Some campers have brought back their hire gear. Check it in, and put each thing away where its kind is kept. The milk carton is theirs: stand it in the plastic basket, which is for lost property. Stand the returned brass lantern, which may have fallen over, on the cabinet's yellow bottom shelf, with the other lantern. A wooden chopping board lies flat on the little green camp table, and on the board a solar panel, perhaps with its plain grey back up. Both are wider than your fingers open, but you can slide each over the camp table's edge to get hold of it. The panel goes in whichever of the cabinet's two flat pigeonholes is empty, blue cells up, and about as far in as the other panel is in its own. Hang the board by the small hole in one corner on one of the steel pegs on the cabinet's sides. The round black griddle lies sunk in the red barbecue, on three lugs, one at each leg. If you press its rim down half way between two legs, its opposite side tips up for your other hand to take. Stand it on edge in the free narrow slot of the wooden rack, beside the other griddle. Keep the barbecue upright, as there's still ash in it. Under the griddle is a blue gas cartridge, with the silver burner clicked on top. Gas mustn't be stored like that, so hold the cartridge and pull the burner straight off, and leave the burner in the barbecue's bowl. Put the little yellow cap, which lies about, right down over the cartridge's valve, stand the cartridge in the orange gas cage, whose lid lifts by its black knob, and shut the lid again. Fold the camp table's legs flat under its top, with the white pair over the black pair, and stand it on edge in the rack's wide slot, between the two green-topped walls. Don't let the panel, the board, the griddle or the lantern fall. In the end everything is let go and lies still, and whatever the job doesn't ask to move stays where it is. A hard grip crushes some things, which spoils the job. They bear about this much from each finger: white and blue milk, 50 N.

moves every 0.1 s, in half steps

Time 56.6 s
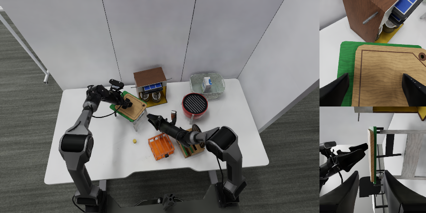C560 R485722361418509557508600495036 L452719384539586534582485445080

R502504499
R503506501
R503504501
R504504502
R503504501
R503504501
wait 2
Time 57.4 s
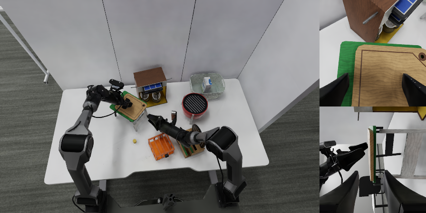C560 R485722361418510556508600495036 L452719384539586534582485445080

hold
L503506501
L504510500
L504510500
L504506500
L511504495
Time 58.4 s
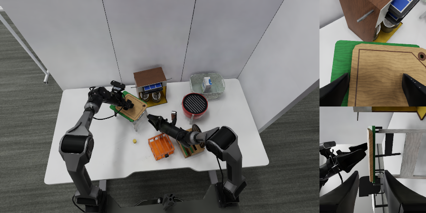C560 R485722361418510556508600495036 L455720382539585535582485445080

L519502489
L519504489
L519504489
L522504487
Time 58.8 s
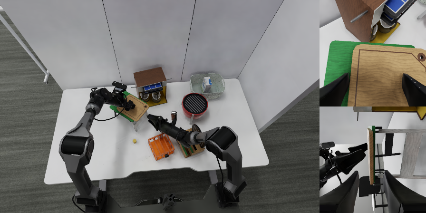C560 R485722361418510556508600495036 L457719381539585536582485445080

L521504485
L516504488
L511506491
L509506495
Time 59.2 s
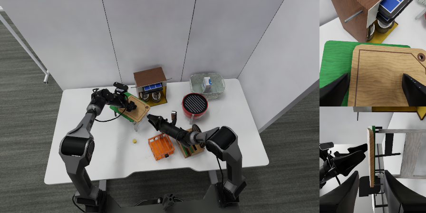C560 R485722361418510556508600495036 L458719380539585536582485445080

L507506496
L507504496
L507504496
L505504497
L502504496
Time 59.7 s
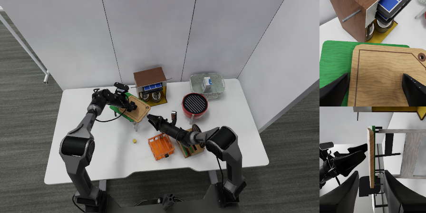C560 R485722361418510556508600495036 L459720380539585535582485445080

L501504497
L501502497
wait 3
R481500514 L492484502
R459502529 L484466508
R447500539 L478446513
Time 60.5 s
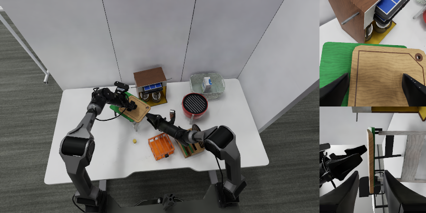C560 R482723364418509557508600495036 L459717380539586534582485444080

R446500538 L474442516
R459500525 L476456515
R478500513 L477464512
R489498505 L478470511
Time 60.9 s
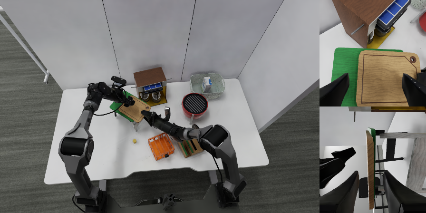C560 R477724368418510557508600495036 L457709381539585534581485444080

R493496504 L479472512
R494496501 L479476512
R494496501 L483480510
R494490501498500501474 L485490509
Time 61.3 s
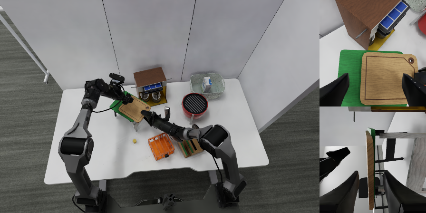C560 R477724368418510557508600495030 L456705382539586534581485444080

R494484501500500500474 L486496508
R497480502500500500486 L488498507
R497476502 L488500507
R498478501501500502491 L488498507
